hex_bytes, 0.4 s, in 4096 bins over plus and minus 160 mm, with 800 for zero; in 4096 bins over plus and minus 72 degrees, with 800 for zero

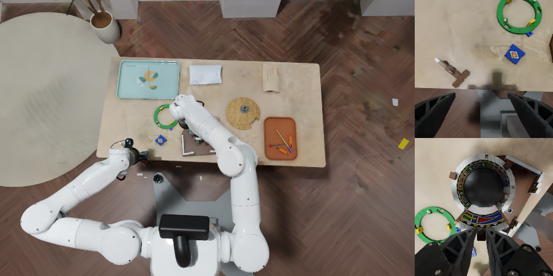R -107 1240 381, 0 100 0, 46 0 -89, 12. L -353 1272 257, 1 95 31, 100 0 -2, 75. Camera 1398, -1 97 26, 100 1 0

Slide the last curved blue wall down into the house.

7F87FD835800800800FFF8008008008008008000CF
